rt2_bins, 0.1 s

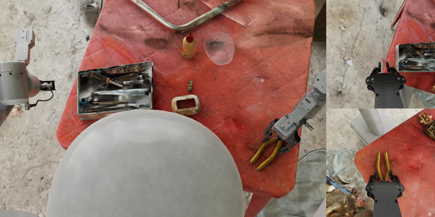R 398 -288 16, -44 35 -83, 64 77 -1, 44. L 439 365 122, 41 10 -91, 24 -97 0, 19. Camera -18 -25 1108, 41 5 -91, 13 -99 0

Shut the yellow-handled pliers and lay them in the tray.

0 129 129 128 128 127 128 255 128 128 128 128 128 128 187
